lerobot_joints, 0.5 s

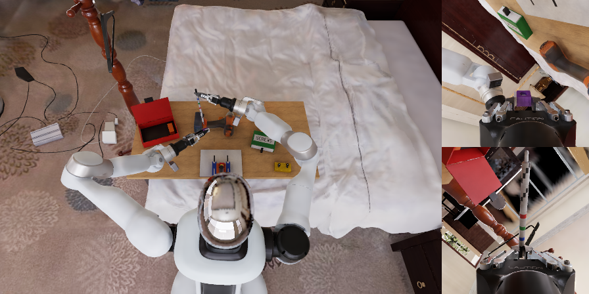R joints -150 -76 93 49 -37 9 56, 683 160 432, 19 97 17, -73 3 68, 10. L joints -49 -34 122 -102 40 27 -42, 560 113 303, 64 -77 0, 56 46 -69, 31. Camera -168 6 1376, 51 2 -86, 5 -100 1
{"right_j1.pos": -150.0, "right_j2.pos": -75.5, "right_j3.pos": 93.1, "right_j4.pos": 48.7, "right_j5.pos": -37.5, "right_j6.pos": 8.6, "right_j7.pos": 56.1, "right_grip.pos": 10, "left_j1.pos": -49.2, "left_j2.pos": -34.0, "left_j3.pos": 122.0, "left_j4.pos": -102.4, "left_j5.pos": 40.0, "left_j6.pos": 26.9, "left_j7.pos": -41.6, "left_grip.pos": 30}

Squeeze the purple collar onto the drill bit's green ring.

{"right_j1.pos": -150.1, "right_j2.pos": -75.1, "right_j3.pos": 93.0, "right_j4.pos": 49.4, "right_j5.pos": -37.6, "right_j6.pos": 8.3, "right_j7.pos": 56.1, "right_grip.pos": 0, "left_j1.pos": -49.1, "left_j2.pos": -34.0, "left_j3.pos": 121.7, "left_j4.pos": -102.4, "left_j5.pos": 39.8, "left_j6.pos": 27.4, "left_j7.pos": -41.4, "left_grip.pos": 0}
